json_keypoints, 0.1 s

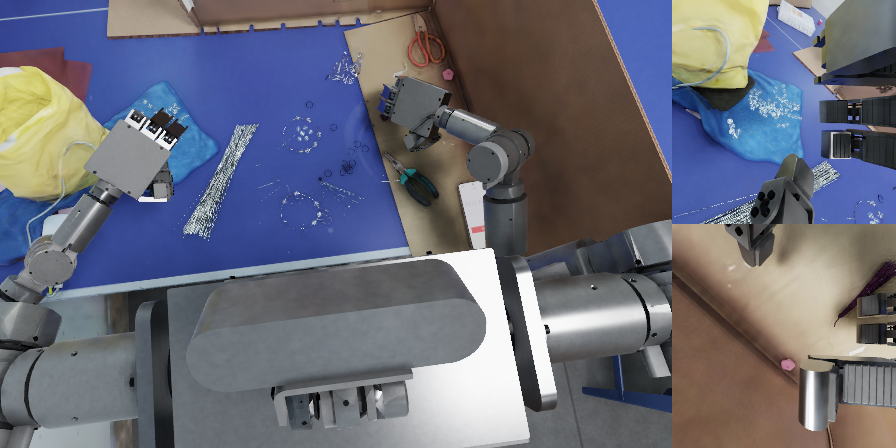R 443 -252 62, 15 -51 -85, -93 -36 6, 104, tips -60 -37 150, -93 -156 147, -69 -175 144, -5 -90 64. L 381 309 169, 21 13 -97, 95 -25 17, 21, tips -57 92 119, -57 117 114, -33 140 123, -11 105 32. Camera 65 -2 910, 17 -2 -99, -12 -99 0
{"right": {"points": [425.5, -191.1, 163.9, 501.0, -229.6, 58.7, 385.6, -274.7, 65.6], "thumb": [-59.9, -36.9, 150.4], "index": [-93.2, -155.7, 147.2], "middle": [-68.7, -175.2, 144.2], "ring": [-5.4, -90.0, 64.4]}, "left": {"points": [355.9, 293.6, 284.7, 401.0, 304.3, 172.1, 361.7, 314.7, 164.9], "thumb": [-57.1, 92.0, 118.7], "index": [-57.3, 116.5, 114.5], "middle": [-33.5, 139.9, 122.7], "ring": [-11.4, 105.2, 31.7]}}

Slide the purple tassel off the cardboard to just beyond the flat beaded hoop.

{"right": {"points": [426.3, -190.9, 161.8, 502.1, -229.2, 56.5, 386.0, -274.8, 63.6], "thumb": [-59.7, -37.3, 150.2], "middle": [-68.5, -175.0, 144.2], "ring": [-5.5, -89.9, 63.8]}, "left": {"points": [355.8, 293.6, 284.6, 401.7, 304.0, 172.1, 360.6, 314.9, 164.7], "thumb": [-57.0, 92.3, 118.3], "middle": [-33.4, 139.8, 122.7], "ring": [-11.3, 105.1, 32.3]}}
